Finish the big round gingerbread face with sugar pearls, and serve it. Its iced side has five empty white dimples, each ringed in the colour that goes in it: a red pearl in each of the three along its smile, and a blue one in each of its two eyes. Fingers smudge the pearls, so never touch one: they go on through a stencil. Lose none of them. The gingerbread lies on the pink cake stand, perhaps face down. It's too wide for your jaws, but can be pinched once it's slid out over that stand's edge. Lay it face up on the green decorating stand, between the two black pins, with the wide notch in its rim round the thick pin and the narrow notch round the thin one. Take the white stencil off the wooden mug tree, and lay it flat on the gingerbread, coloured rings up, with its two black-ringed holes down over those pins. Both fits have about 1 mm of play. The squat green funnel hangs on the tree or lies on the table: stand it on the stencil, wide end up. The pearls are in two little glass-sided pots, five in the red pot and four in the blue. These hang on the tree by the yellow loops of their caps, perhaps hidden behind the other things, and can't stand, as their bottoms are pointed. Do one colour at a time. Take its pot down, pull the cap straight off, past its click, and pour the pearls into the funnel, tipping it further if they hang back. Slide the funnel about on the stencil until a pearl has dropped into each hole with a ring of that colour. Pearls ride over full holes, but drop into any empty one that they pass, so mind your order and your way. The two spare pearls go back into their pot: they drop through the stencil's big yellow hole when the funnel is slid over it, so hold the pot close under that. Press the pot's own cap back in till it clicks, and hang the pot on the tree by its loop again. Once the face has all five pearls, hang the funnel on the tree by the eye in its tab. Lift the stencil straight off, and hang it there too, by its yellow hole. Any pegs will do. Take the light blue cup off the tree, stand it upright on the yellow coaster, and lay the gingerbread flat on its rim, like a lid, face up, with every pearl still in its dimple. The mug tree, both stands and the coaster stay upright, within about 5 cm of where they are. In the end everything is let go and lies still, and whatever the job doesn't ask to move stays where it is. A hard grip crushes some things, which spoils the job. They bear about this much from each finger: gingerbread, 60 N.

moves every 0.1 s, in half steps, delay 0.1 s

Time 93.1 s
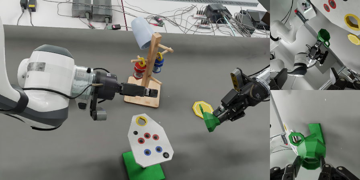C549 R590648356423547458555584494041e683528316 L533623356598517507483576563085e425526280

R343428532504500579490 L523528525
R341434530506500579490 L519528525
R347440528506500575490 L519526523
R354446523507500569490 L519524521
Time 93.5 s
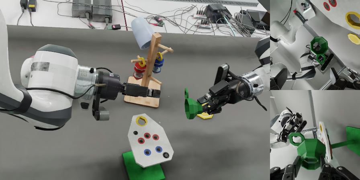C549 R572636356411515457521597491041e663530322 L534623356598517507482575564085e426526281

R380456523509502558490 L518524518
R406456526508504549490 L512526514
R442460531507506535490 L505522509
R467462534507508525490 L499516504
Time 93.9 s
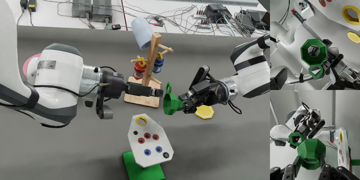C549 R552632355412489455493599490041e640539328 L537625359598517506483573566085e427527285

R483464536508508519490 L496506501
R490462533506510517490 L494498499
R490464529506508515490 L494492497
R489468525506508515490 L495492495
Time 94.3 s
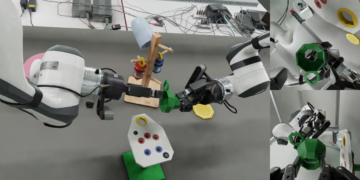C549 R550631357412486455489599491041e637541330 L537627360598518507482574565085e428527287

R489474519507506511490 L495492495
R492484511503504506490 L497492494
R495492505 L497492494
R500496500 L497492494
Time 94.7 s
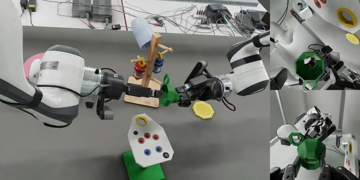C549 R549628359412482457484598493041e637541330 L537627360598518507482574565085e428527287

L495492495
L495492495
L495494495
L495498493
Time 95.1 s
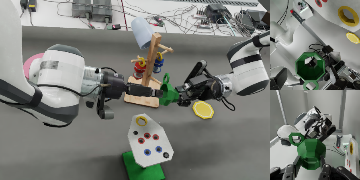C549 R549628359412482457483598494041e637541330 L537626360598517507482573566085e428527287

L495500493
L497502496
hold
hold
